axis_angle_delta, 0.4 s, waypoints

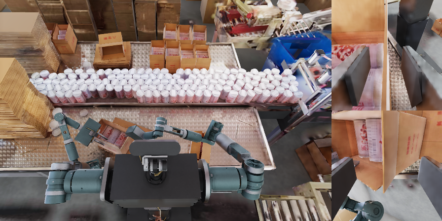R 304 163 254, 27 60 -75, -30 -69 -66, 60. L 306 333 208, -33 -80 -50, -91 41 -6, 30. Camera -179 -14 1314, 54 -3 -84, -2 -100 2

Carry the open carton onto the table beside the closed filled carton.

right position: 0.0 0.0 0.0; rotation: -0.75 0.66 0.07 0.1; gripper: 6.0
left position: -0.1 0.1 3.5; rotation: -0.25 0.68 0.69 0.3; gripper: 6.0
